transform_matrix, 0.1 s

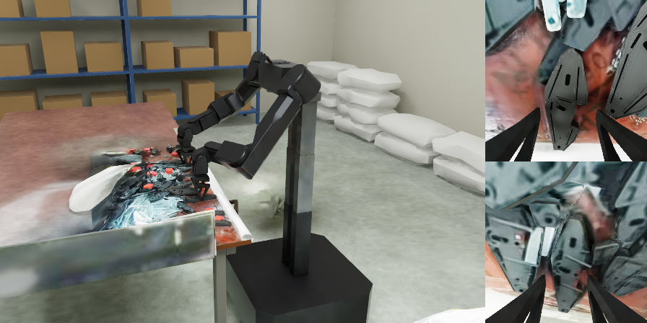R 461 -392 24, 1 0 -100, 28 -96 0, 44. L 483 18 25, 2 -1 -100, -4 -100 1, 61. Base. Camera 855 1686 796, -30 -89 -34, -95 32 0
right matrix: 0.961 0.276 0.013 0.461 0.276 -0.961 0.003 -0.392 0.014 0.001 -1.000 0.024; gripper: 0.044
left matrix: 0.999 -0.038 0.021 0.483 -0.038 -0.999 -0.007 0.018 0.022 0.006 -1.000 0.025; gripper: 0.061
base: 0.000 0.000 0.000

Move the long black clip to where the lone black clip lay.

right matrix: 0.961 0.277 0.018 0.463 0.277 -0.961 0.000 -0.392 0.017 0.005 -1.000 0.022; gripper: 0.045
left matrix: 0.999 -0.036 0.017 0.482 -0.036 -0.999 -0.001 0.020 0.017 0.000 -1.000 0.020; gripper: 0.062
